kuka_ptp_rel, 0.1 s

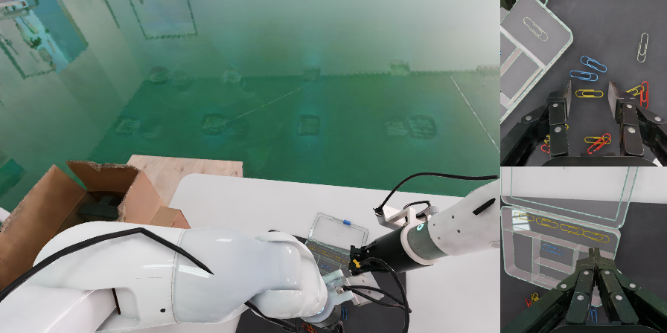R joints 91 -74 -72 36 -97 -67 106, 485 -94 36, 9 30 -95, -4 -95 -31, 0. L joints -85 84 87 -79 124 67 -104, 373 -55 20, 14 -25 -96, -86 -51 1, 41. Camera 225 20 713, 60 25 -76, 26 -96 -12

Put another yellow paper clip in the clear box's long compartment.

R: PTP_REL {A1 -0.03, A2 -0.03, A3 0.03, A4 -0.27, A5 0.06, A6 0.05, A7 -0.30}
L: PTP_REL {A1 0.12, A2 -0.04, A3 -0.01, A4 -0.03, A5 0.16, A6 -0.01, A7 -0.12}
L: GRIP(30.4)
